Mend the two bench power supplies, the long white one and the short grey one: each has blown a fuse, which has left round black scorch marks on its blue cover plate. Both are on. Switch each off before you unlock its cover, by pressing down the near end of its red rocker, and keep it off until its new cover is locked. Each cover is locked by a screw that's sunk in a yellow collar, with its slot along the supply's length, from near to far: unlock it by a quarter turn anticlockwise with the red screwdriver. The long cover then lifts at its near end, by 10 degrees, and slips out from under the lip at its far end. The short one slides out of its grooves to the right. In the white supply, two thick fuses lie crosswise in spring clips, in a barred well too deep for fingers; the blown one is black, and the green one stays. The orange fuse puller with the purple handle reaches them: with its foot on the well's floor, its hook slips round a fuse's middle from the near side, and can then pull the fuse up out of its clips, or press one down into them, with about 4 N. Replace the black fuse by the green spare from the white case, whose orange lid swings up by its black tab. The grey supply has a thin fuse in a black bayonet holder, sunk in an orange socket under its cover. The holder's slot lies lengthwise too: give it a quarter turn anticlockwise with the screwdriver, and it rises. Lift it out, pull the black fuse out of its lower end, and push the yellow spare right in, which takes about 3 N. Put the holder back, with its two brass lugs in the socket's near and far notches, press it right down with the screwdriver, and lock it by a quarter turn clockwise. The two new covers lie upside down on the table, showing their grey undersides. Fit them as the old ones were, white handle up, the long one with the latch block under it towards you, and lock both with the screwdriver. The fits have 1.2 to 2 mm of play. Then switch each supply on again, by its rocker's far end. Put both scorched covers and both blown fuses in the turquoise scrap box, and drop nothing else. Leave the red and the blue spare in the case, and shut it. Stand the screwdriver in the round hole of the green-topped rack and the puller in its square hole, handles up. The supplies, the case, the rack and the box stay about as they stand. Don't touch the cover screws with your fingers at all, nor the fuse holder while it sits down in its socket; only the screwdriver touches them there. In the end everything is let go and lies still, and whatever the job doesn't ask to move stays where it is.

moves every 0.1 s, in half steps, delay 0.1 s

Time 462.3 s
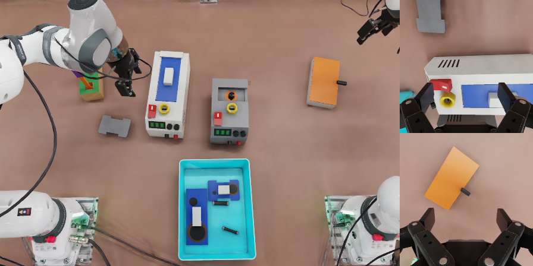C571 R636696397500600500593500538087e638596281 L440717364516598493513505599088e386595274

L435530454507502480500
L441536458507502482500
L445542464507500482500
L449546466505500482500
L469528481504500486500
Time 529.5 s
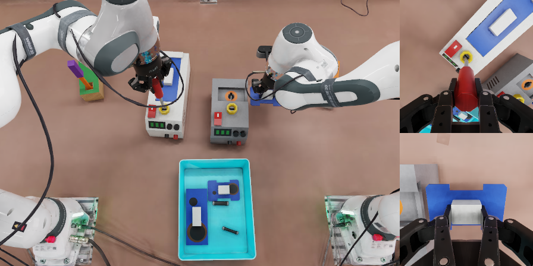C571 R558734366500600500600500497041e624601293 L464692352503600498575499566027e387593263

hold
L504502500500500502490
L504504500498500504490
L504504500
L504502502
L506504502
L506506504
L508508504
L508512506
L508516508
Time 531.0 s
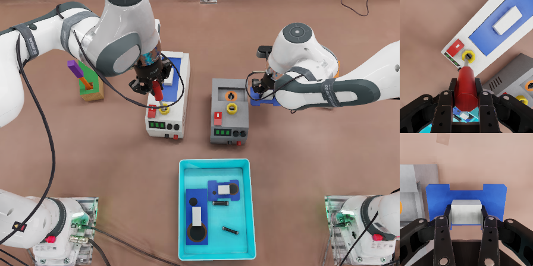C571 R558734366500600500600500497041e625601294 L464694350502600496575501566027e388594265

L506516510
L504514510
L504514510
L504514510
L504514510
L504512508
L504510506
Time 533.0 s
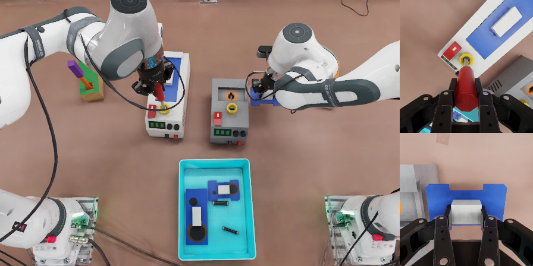C571 R558734366500600500600500497041e625601294 L465698352502600498575500566027e389594267

L500516498
L500516498
L500514498
L500514498
L500516498
L500514498
L500514498
L500512498500516500490
L500508498500530500490
L500508498500544500490
L498508498500550500490
L498508498498554500490
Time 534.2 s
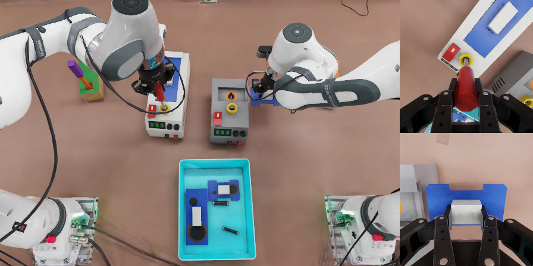C571 R558734366500600500600500497041e625601294 L465698352501600498584500554027e389594267

L498508498498554500490
L498508498498554500490
L498508498498554502490
L498508498498554502490
L498508498498554502490
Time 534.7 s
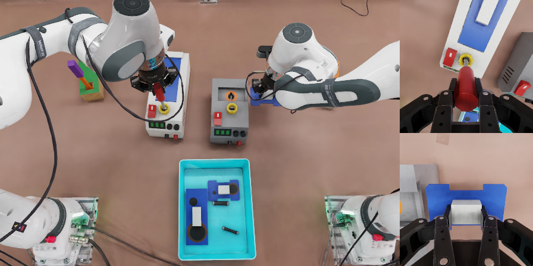C571 R558734366500600500600500497041e625601293 L465698352500600499597500524027e389594267

L498508500498554502490
L498508500496554500490
L496508500496554500490
L496508500496554500490
L498508500496554502490
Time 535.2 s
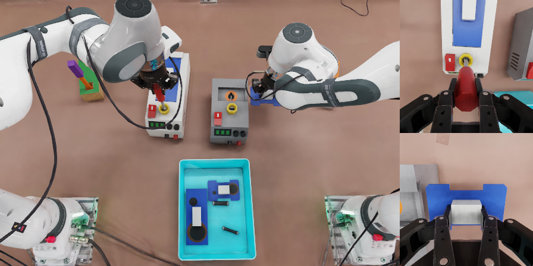C571 R558734366500600500600500497041e625601293 L465698352499600499600500492027e389594266

L498508500496554502490
L498508500498554502490
L496508500496554502490
L496508500496554502490
L496508502496554502490
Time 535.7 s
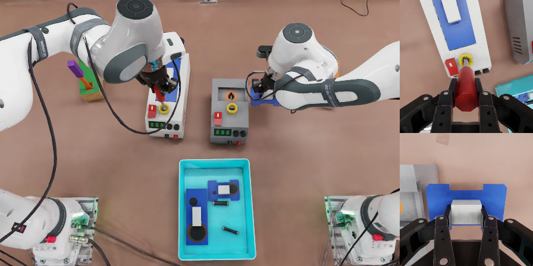C571 R558734366500600500600500497041e625601293 L465698351498600499593501464027e389594266

L496508502496554502490
L496508502496554502490
L496508502496554500490
L496508502496554500490
L496508502496554500490
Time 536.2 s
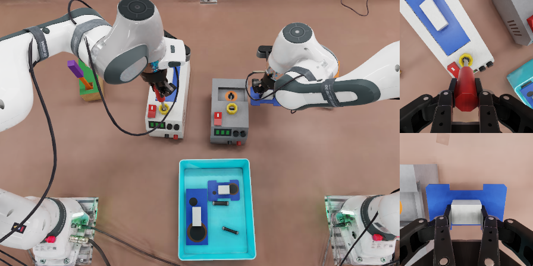C571 R558734366500600500600500497041e625601293 L465698351498600500575502433027e389594266

L496508502498554500490
L496508502498540500490
L496508502498524500490
L496508502498514500490
L496508502498510500490
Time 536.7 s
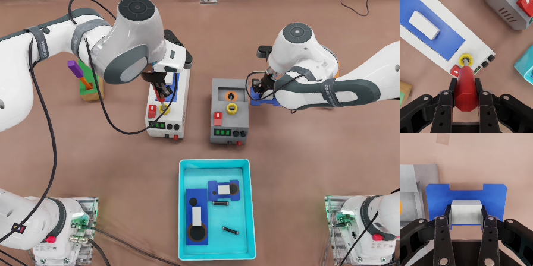C571 R558734366500600500600500497041e625601293 L465698351497600500559502420027e389594266

L496508502498508500490
L494508502498506500490
L496508502498506500490
L496508502
L496508502
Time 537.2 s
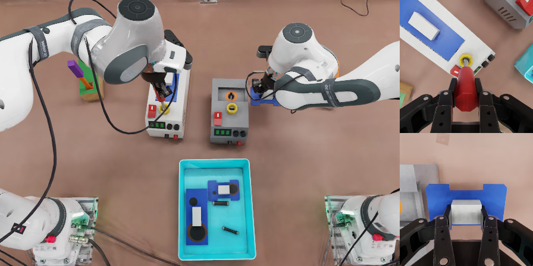C571 R558734366500600500600500497041e625601293 L465698351497600500559502419027e389594266

R498502500 L496508502
R494502500 L496508502
R492502500 L496508502
R490502502 L496508502
R488502502 L496508502
R486504502 L496508502
R484504502 L496508502
R484506500 L496508502
R482508499 L496508502
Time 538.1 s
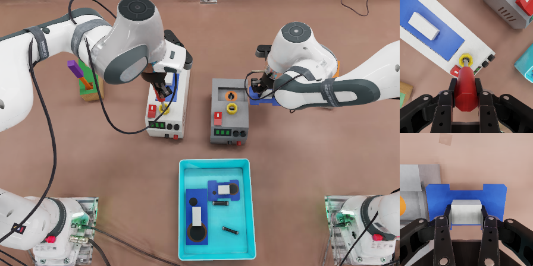C571 R556733366499600501600501498041e624601293 L465698351497600500559502419027e389594266

R480510501 L496508502
R480510501 L496508502
R480512501 L496508502
R478514503 L496508500
R476514503 L496508502
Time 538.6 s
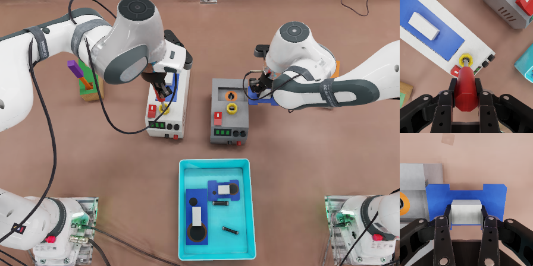C571 R555733366500600501600500497041e624601293 L465698351497600500559502419027e389594266

R472514503 L496508500
R468516505 L496508500
R462516505 L496508500
R456516505 L496508500
R450516507 L496508500
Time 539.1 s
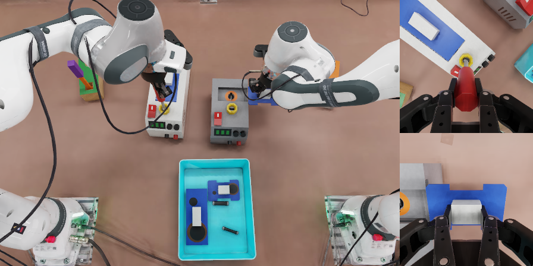C571 R555732365501600501600499497041e624601293 L465698351497600500559502419027e389594266

R446518506 L496508500
R440518506 L496508500
R434518506500500506490 L496508500
R428520506500500508490 L496508500
R426520508500500508490 L496508500
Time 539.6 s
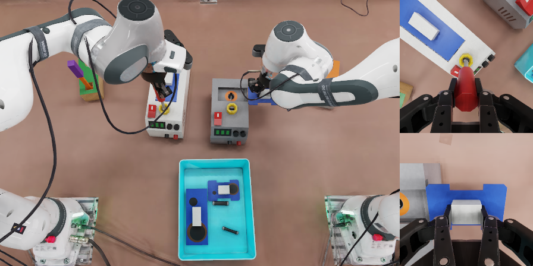C571 R555732365504600500600496497041e623601294 L465698351497600500559502419027e389594266

R422520508500500510490 L494508500
R424522506500500510490 L496508500
R424522506500502512490 L496508500
R426522506502502512490 L496508500
R426524504502502512490 L496508500
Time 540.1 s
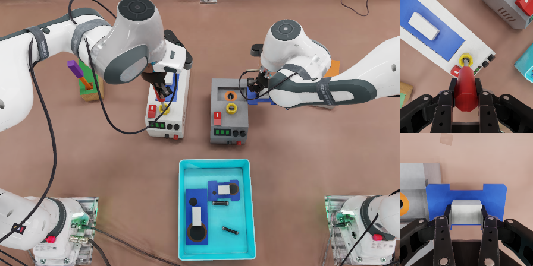C571 R555731366505600500600495498041e623602294 L465698351497600500558502419027e389594266

R428524504502502512490 L496508500
R428524504500502512490 L494508500
R426524504500502512490 L496508500
R426524504500502512490 L496508500
R430524504500502512490 L496508500
R434522504500502512490 L496508500
R440524504500502512490 L496508500
R448522504500502512490 L496508500
R454522505502502514490 L496508500
R460522503502502514490 L494508500
R468522503502502514490 L494508500
R474522503502502512490 L496508500
R482522501500502512490 L496508500
R488520502500502512490 L496508500
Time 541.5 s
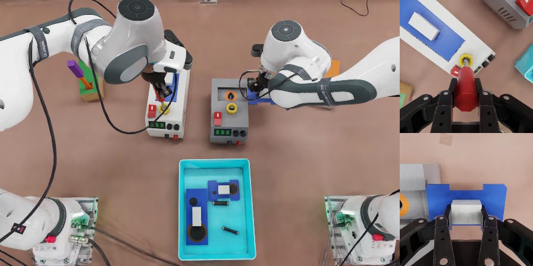C571 R555732366504600501600496497041e623602294 L465698351498600500558502419027e389594266

R494520500500502512490 L496508500
R500518500500502510490 L494508500
R502516498500500510490 L494508500
R508514496498500508490 L494508500
R512512496498498508490 L496508500
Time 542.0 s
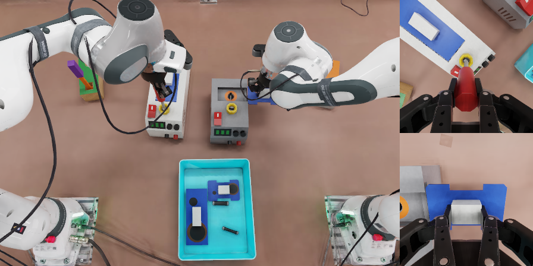C571 R555733366503600501600497496041e623602295 L465698351498600500558502419027e389594266

R512512496498498508490 L496508500
R514510496500498506490 L496508500
R514508496500498506490 L494508500
R510506494500498506490 L496508500
R506506494502498506490 L494508500
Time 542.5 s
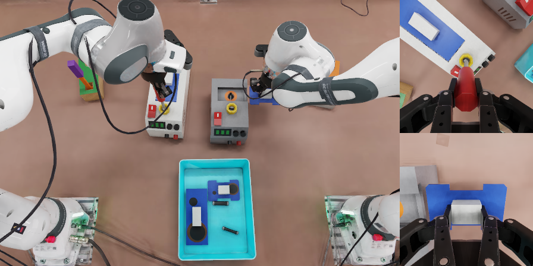C571 R557734366502600500600498496041e624602295 L465698352498600500558502419027e389594266

R504504494502500506490 L494508500
R504506494502500506490 L496508500
R504506494500500506490 L494508500
R504504496 L494508500
R504502496 L494508500
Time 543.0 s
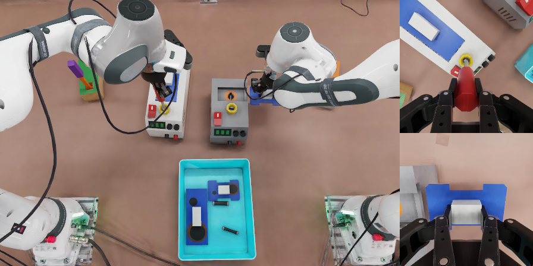C571 R558734366500600500600500496041e624601294 L465698352498600500558502419027e389594266

L496508500
L496508500
R496500500 L494508500
R496500500 L494508500
R496500500 L494508500
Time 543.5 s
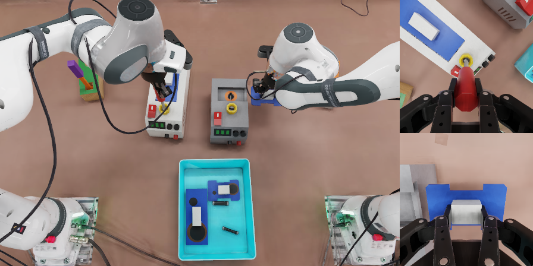C571 R558734366500600500600500496041e624601293 L465698352498600500558502419027e389594266

R496500500 L494508500
R496500500 L496508500
L496508500
L494508500
L494508500
L494508500
R498500504 L494508500
R496500506498498500490 L494508500
R494500506 L494508500
R494502504 L496508500
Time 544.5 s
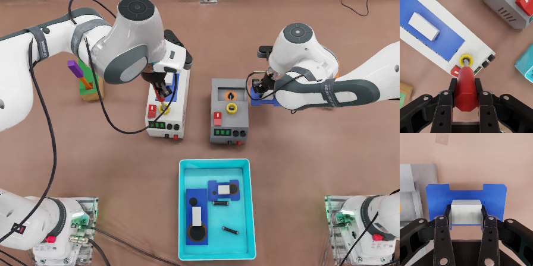C571 R558734366499600500600501497041e624601293 L465698352498600500558502419027e389594266

R494502502 L496508500
R494504502 L494508500
R492504502 L496508500
R490504502 L496508500
R488504502 L496508500
R486506502 L494508500
R486506502 L494508500
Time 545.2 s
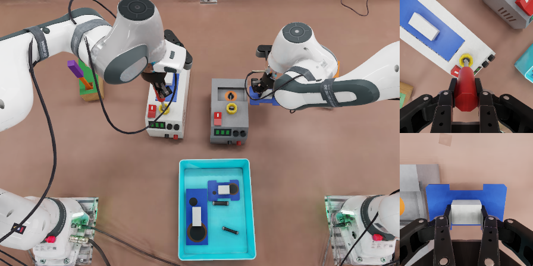C571 R556734366499600501600501498041e624601293 L465698352498600500558502419027e389594266

R486508502 L494508500
R486510502 L496508500
R486510504 L494508500
R484512504 L496508500
R484514504 L496508500
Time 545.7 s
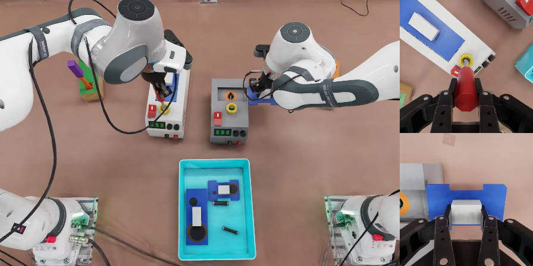C571 R555733366499600501600501499041e624601293 L465698352498600500558502419027e389594266

R482514503 L496508500
R480514503 L494508500
R476514503 L494508500
R472514503 L494508500
R466514503 L494508500
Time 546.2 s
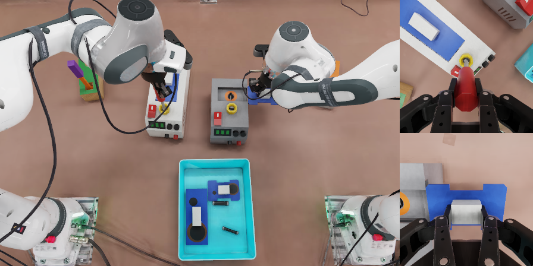C571 R555733366500600500600500499041e623601293 L465698352498600500558502419027e389594266

R460514503 L494508500
R456514505 L496508500
R450516505 L496508500
R444516504 L494508500
R440516506 L494508500
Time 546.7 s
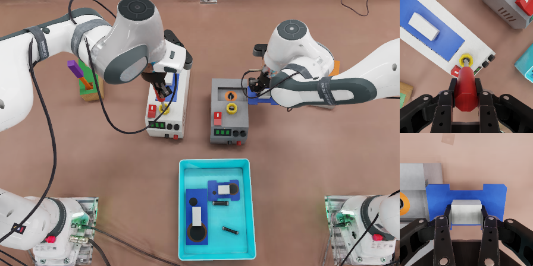C571 R555732366501600499600499498041e623601294 L465698352498600500558502419027e389594266

R434516506 L494508500
R428516506 L494508500
R426518506 L496508500
R424518504502502506490 L494508500
R428520502502504506490 L496508500
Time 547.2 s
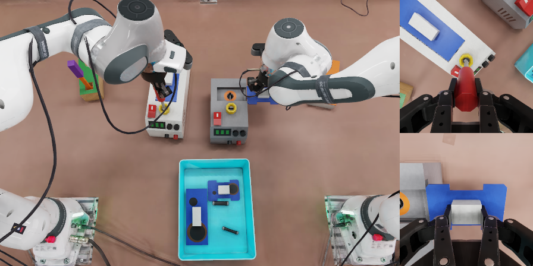C571 R554732366502600499600498499041e623602294 L465698352498600500558502419027e389594266

R430520502502504506490 L494508500
R434522500502504506490 L494508500
R434522500502504506490 L494508500
R434522500502504506490 L494508500
R434522500502504506490 L494508500
R434522500502504506490 L494508500
R434522500502504506490 L496508500
R438522500502504506490 L496508500
R440522500502504506490 L494508500
R448522500502504506490 L494508500
R454522501502504506490 L494508500
R462522499502504506490 L494508500
R468522499502504506490 L494508500
R472520501502504506490 L494508500
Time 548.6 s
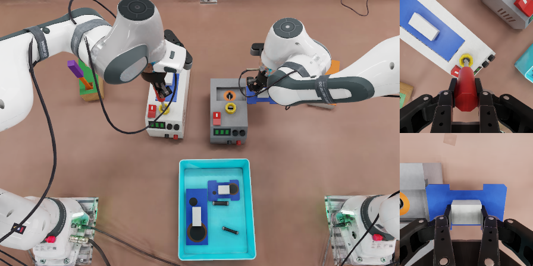C571 R554732366503600499600497499041e622602294 L465698352498600500558502419027e389594266

R476516501502504508490 L496508500
R482516501502504508490 L494508500
R490516502502504508490 L494508500
R496516500502502506490 L494508500
R502514500502502506490 L494508500
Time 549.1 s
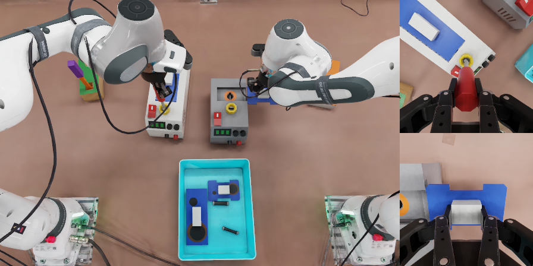C571 R554733366501600499600499498040e622602295 L465698352498600500558502419027e389594266

R504512500 L496508500
R512510500 L494508500
R518508501 L494508500
R520508499 L494508500
R522508499 L496508500
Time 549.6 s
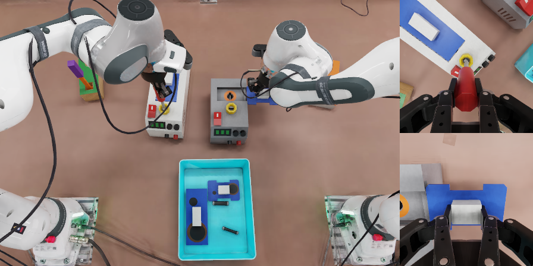C571 R555734366500600499600500498040e623602295 L465698352498600500558502419027e389594266

R522506497 L496508500
R518504497 L494508500
R516502496 L494508500
R514500496 L496508500
R514500496 L494508500
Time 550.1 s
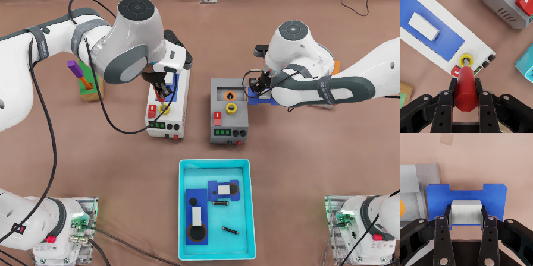C571 R556735366500600499600500498040e623602295 L465698352498600500558502419027e389594266

R514500496 L494508500
R512500496 L494508500
R508498496 L494508500
R500498496 L494508500
R496498496 L494508500
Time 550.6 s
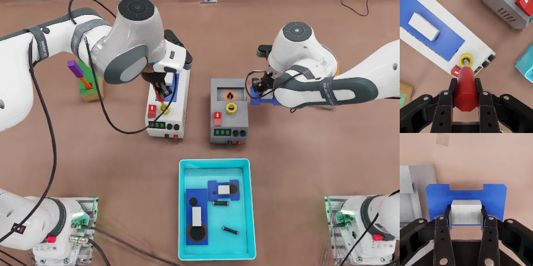C571 R558735366499600500600500497040e624601294 L465698352498600500558502419027e389594266

R496500498 L494508500
L494508500
L494508500
L494508500
R496502506 L494508500
R494502508500498500490 L494508500
R492502508 L494508500
R494502506 L494508500
R492502506 L494508500
R490502506 L494508500
R488502506 L494508500
R486502508 L494508500
R484502508 L494508500
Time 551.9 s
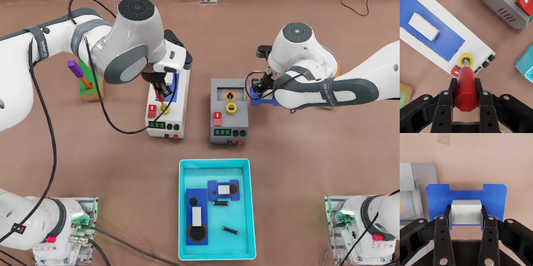C571 R557734366499600500600501498040e624601293 L465698352498600500558502419027e389594266

R482502509 L494508500
R480502509 L494508500
R480504507 L494508500
R478504507 L494508500
R478506507 L494508500
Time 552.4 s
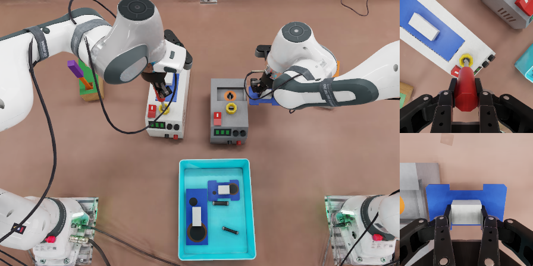C571 R556734366499600500600501499040e624601293 L465698352498600500558502419027e389594266

R476508507 L494508500
R476508507 L494508500
R476510507 L494508500
R474510507 L494508500
R474512507 L494508500
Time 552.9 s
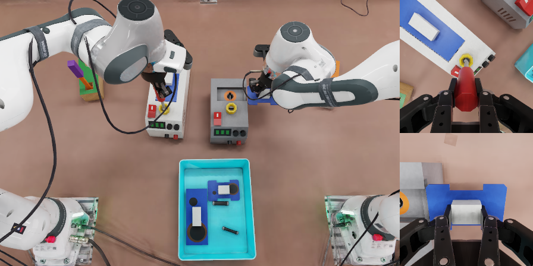C571 R554733366498600501600502500040e624601293 L465698352498600500558502419027e389594266

R472514507 L494508500
R466514507 L494508500
R462514507 L494508500
R456514507 L494508500
R450514509 L494508500
R444514508 L494508500
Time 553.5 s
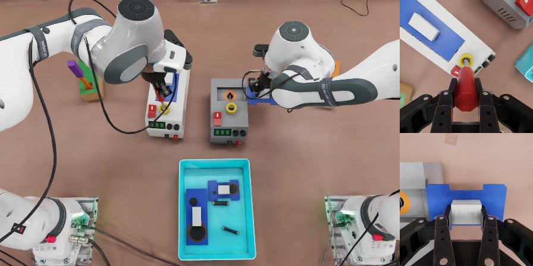C571 R554733366499600500600501499040e623601293 L465698352498600500558502419027e389594266

R438514508 L494508500
R434514508 L494508500
R428516508 L494508500
R426516508 L494508500
R424516508 L494508500
